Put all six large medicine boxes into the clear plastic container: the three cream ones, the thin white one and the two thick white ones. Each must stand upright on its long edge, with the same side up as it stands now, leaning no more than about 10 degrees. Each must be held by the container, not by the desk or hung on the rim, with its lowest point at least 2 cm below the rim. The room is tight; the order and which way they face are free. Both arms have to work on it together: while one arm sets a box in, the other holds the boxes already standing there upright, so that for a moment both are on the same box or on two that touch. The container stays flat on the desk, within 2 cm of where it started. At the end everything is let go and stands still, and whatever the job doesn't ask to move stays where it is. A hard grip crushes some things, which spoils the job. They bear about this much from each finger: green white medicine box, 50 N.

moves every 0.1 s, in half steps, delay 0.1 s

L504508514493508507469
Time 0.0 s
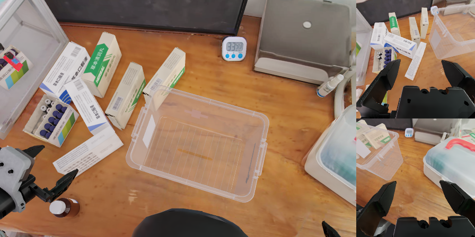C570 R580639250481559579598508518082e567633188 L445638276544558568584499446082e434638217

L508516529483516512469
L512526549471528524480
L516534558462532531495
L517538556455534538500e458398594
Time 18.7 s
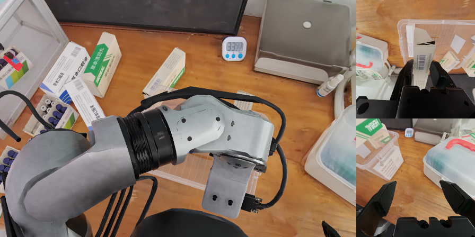C570 R580639250481559579598508518082e567633188 L524618276511598513405506531029e476567258

L500496502
hold
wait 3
L502524502
L503548504
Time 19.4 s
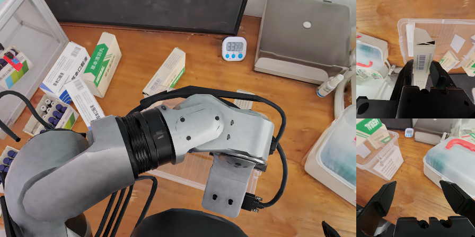C570 R580639250481559579598508518082e567633188 L524618276512598514405507530029e476567258

L500572502500500498490
L498582500e501522526
L498588500e504528532
L502586498501502496490
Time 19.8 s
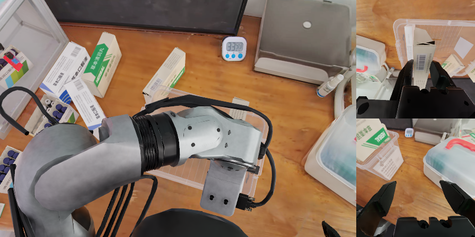C570 R580639250481559579598508518082e567633188 L524630276512598513405508529029e477569261

L505582495503502496490
L505584493501502496490
L504584497499502496490
L504580499e518544530
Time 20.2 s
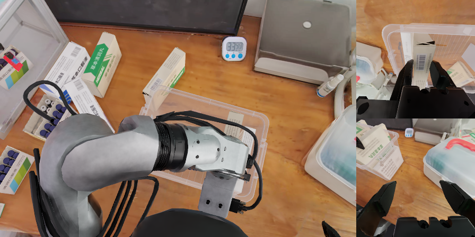C570 R580639250481559579598508518082e567633188 L525644275515598512405511530029e480575266

L504572499e518544528
L508562497
L512544496
L510534497
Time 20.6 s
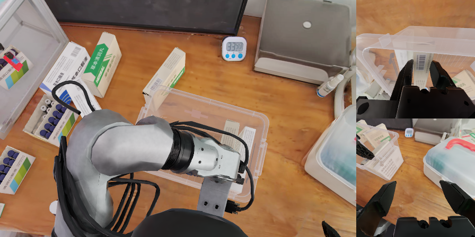C570 R580639250481559579598508518082e567633188 L526657275516598511405512530029e483582270

L504520501
L504508499
hold
hold
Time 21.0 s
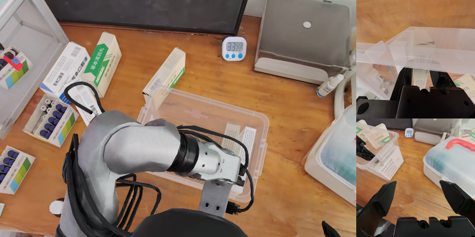C570 R580639250481559579598508518082e567633188 L527660275516598512405512530029e485584270

hold
L498502498500502500514
L494502499500502500508
L494500499500500500507
L492502499
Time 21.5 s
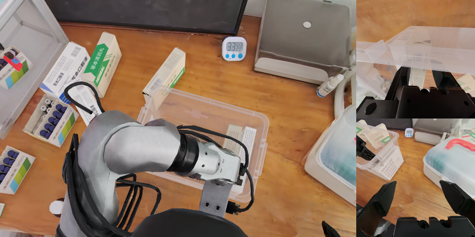C570 R580639250481559579598508518082e567633188 L527660275517598513406513530038e485584270

L496502499
L496500499
L496500499
L492472497
L490442497
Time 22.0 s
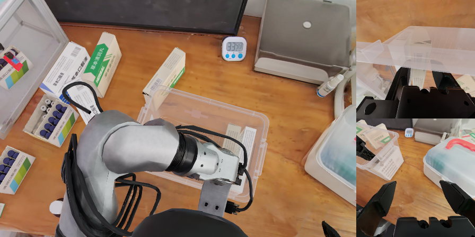C570 R580639250481559579598508518082e567633188 L526660275517598513405513530037e484583270

L480404501498498500519
L473386497494498501519
L436402519488486504526e406478492
L404430535483476506516e393504500
